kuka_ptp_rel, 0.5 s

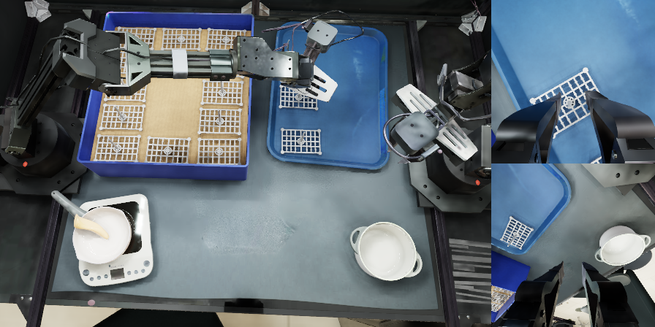R joints -10 -43 46 17 72 -47, -34 -274 190, -23 29 -93, -78 -62 0, 23. L joints 10 43 -29 24 58 -62, 181 -124 69, 39 -26 -89, -52 -86 2, 23. Camera -277 -1 813, 32 1 -95, 4 -100 0

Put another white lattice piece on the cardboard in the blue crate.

R: GRIP(23.9)
L: PTP_REL {A1 0.01, A2 0.33, A3 0.48, A4 0.20, A5 -0.74, A6 -0.34}
L: GRIP(24.6)
